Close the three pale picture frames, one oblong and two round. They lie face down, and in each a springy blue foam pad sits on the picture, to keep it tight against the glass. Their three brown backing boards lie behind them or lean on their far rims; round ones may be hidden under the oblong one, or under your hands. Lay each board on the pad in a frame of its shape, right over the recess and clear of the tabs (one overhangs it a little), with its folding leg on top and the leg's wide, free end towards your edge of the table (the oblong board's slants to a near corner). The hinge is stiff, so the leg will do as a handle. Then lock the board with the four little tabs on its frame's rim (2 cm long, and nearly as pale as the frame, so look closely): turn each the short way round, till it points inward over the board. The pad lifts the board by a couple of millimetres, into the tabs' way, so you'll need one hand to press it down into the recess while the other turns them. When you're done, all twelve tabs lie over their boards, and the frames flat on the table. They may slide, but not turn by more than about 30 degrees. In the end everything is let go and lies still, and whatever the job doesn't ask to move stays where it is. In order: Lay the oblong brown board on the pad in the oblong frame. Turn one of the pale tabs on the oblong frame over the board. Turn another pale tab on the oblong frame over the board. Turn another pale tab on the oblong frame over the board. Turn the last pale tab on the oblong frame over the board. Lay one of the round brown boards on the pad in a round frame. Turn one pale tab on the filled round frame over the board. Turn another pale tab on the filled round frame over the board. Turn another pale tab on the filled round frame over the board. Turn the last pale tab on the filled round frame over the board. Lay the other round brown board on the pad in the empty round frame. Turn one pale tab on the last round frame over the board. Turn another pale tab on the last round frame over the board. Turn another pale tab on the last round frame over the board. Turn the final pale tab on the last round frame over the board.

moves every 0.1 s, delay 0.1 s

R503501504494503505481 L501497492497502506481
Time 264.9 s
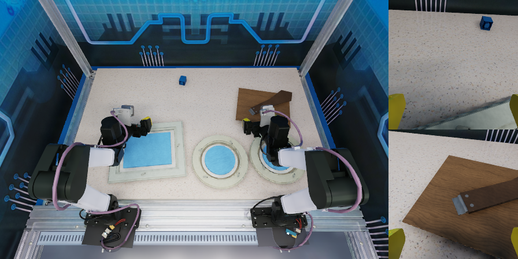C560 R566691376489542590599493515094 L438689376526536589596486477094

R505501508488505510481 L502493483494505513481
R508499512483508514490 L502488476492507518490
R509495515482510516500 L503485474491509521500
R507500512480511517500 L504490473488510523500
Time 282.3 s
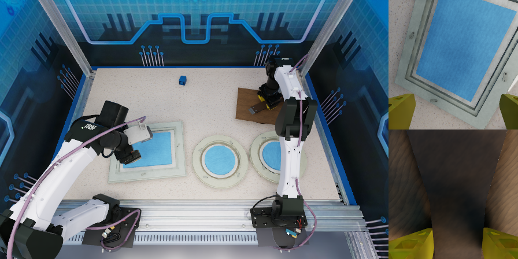C560 R584704403509600503548498412040 L443671334512593534545525414075

R500516499498500500461
R500516499498500500462
R500509499
R500503499
R500490495
R500477491
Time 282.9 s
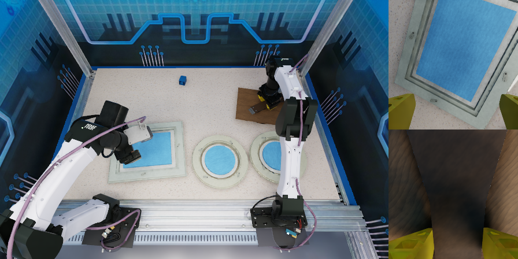C560 R584704403509600503548498412040 L443671334512593534545525414075

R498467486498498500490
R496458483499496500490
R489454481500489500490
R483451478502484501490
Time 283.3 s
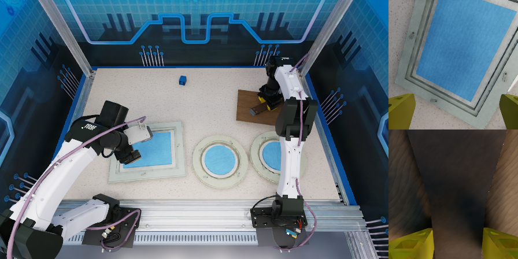C560 R584702400509600498550494414040 L443671334512593534545525414075

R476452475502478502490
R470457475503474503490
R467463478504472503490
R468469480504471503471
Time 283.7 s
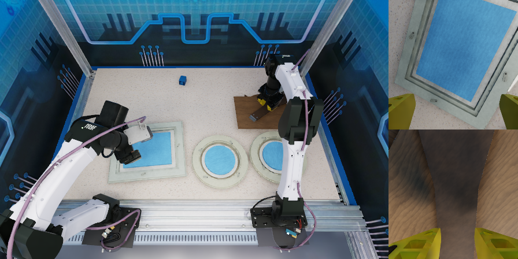C560 R579694392508600497565492425015 L443671334512593534545525414075

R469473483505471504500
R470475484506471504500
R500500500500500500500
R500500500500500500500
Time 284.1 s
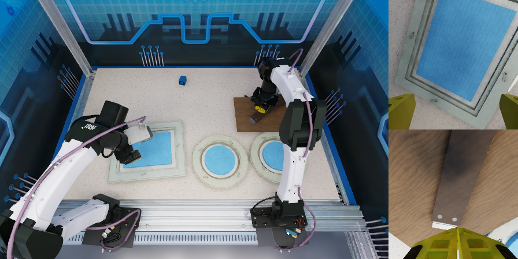C560 R570691384506600497583493445000 L443671334512593534545525414075

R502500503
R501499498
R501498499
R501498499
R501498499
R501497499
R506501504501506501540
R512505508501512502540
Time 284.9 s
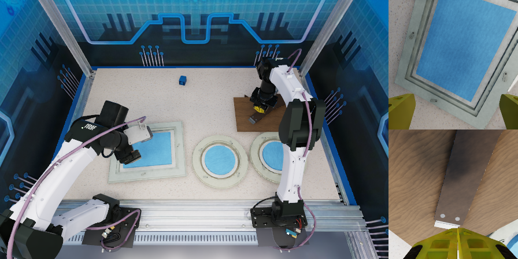C560 R571692385506600497582493444007 L443671334512593534545525414075

R516509513502517503540
R518513517502520504536
R516513521503521505527
R513510523505521505510
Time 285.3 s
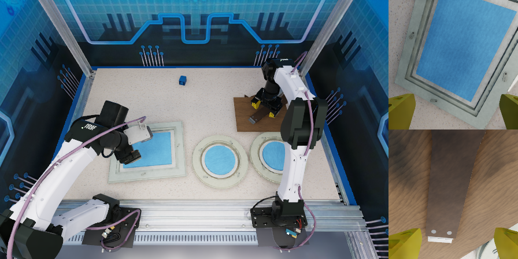C560 R576695386505600494574493433068 L443671334512593534545525414075

R508505519505516504500
R503507515504510503500
R499509512504506502500
R498511511504504502500
